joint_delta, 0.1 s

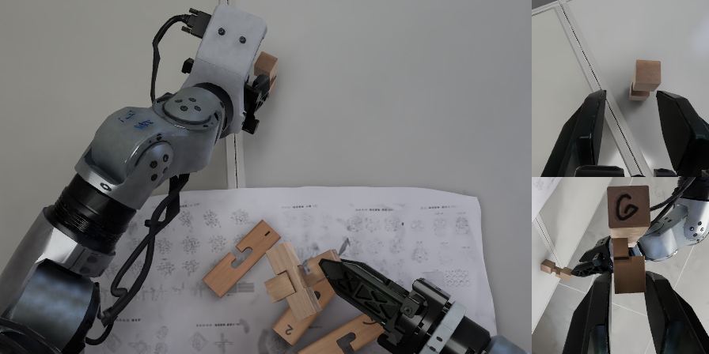R joints -29 -84 59 -35 -57 9 -24, 225 -61 149, 51 85 -15, -22 29 93, 19. L joints -68 21 -27 26 -53 56 22, 433 42 74, 70 -23 -68, -32 -95 -1, 36. Camera 117 -12 708, 31 3 -95, 10 -99 0

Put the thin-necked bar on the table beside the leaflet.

R500500500500500500500481 L618583534267448525505505
